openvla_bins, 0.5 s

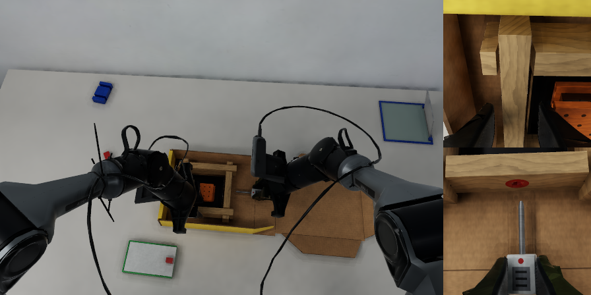R 84 100 841, -50 35 79, 9 -89 45, 17. L -54 131 810, 35 44 83, 6 -89 45, 29. Camera 821, 0 -46 -89

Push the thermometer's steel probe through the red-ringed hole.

128 128 128 128 128 128 10 128 128 128 127 128 128 8
